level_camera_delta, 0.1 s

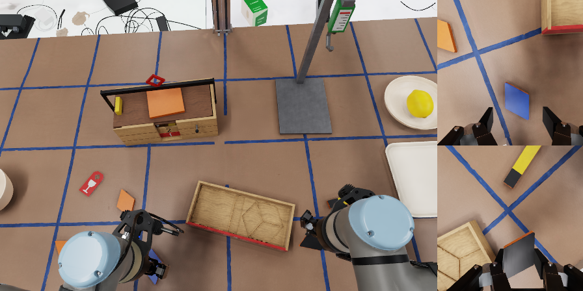R 207 726 79, -1 100 3, 74 3 -67, 45. L -208 736 24, 0 100 0, 95 0 -30, 71. Camera 798, -4 91 42, 100 5 0

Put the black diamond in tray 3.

R478498507503501501460 L500500500500500500501
